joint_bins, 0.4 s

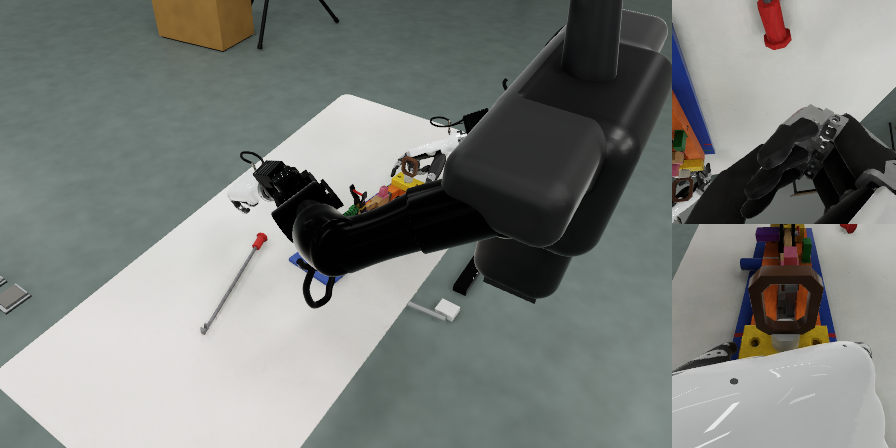R joints 33 -45 -2 85 -62 -29 10, 353 -205 42, 9 85 -52, 99 -11 0, 87, tips -34 88 226, -23 191 198, -40 120 158, -60 125 150, -80 130 142. L joints -57 20 -16 -64 80 1 23, 548 104 113, 17 -69 -70, 98 11 13, 29, tips 36 123 223, 31 168 207, 41 123 159, 61 128 151, 82 134 144. Camera -118 796 841, 43 -62 -65, -82 -57 0

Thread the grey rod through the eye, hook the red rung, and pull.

128 128 128 128 128 128 128 247 128 128 128 128 128 128 128 128 128 128 128 128 128 128 128 158 121 89 156 151 111 133 98 128 128 128 128 128 128 128 128 128 128 128 128 128 128 128
